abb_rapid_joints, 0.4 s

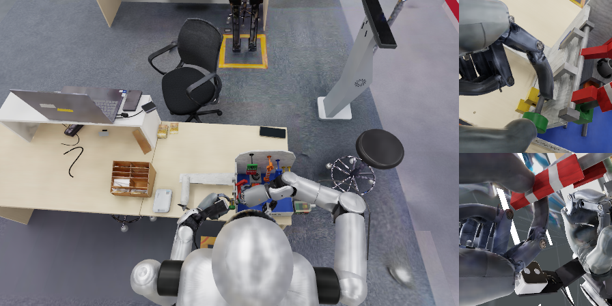R joints -72 -21 85 -90 85 -29 -31, 338 18 284, 63 63 -45, -71 71 1, 7, tips 41 134 92, 40 146 114, 15 109 55, -1 115 59, -24 114 57. L joints 9 -3 -13 -123 -25 -37 20, 300 73 246, -1 -83 -56, -100 3 -3, 27, tips 41 -121 91, 44 -144 128, 17 -105 64, 1 -110 63, -23 -110 63. Camera -19 39 1316, 47 3 -88, 4 -100 -1
T_ROB_R: MoveAbsJ [-72.1,-20.8,85.0,-90.1,84.6,-29.4,-31.3], vmax, fine, tool0;
T_ROB_R: g_MoveTo 6.8;
T_ROB_R: Set_thumb [41.0,133.7,92.3];
T_ROB_R: Set_index [40.2,145.6,114.3];
T_ROB_R: Set_middle [15.3,108.9,54.8];
T_ROB_R: Set_ring [-0.7,115.3,59.3];
T_ROB_R: Set_little [-24.3,113.9,57.2];
T_ROB_L: MoveAbsJ [8.7,-2.9,-12.6,-123.3,-25.4,-37.0,19.9], vmax, fine, tool0;
T_ROB_L: g_MoveTo 26.6;
T_ROB_L: Set_thumb [41.1,-120.7,90.6];
T_ROB_L: Set_index [43.6,-144.4,127.9];
T_ROB_L: Set_middle [16.8,-105.2,63.9];
T_ROB_L: Set_ring [1.2,-109.9,63.2];
T_ROB_L: Set_little [-22.5,-110.1,62.6];

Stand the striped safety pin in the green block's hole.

T_ROB_R: MoveAbsJ [-71.1,-20.8,85.3,-89.6,85.7,-29.7,-30.6], vmax, fine, tool0;
T_ROB_R: g_MoveTo 0.0;
T_ROB_R: Set_thumb [41.1,133.7,92.4];
T_ROB_R: Set_index [40.2,145.3,114.2];
T_ROB_R: Set_ring [-0.7,115.4,59.2];
T_ROB_L: g_MoveTo 30.2;
T_ROB_L: Set_thumb [40.9,-120.9,90.2];
T_ROB_L: Set_index [43.6,-144.1,127.8];
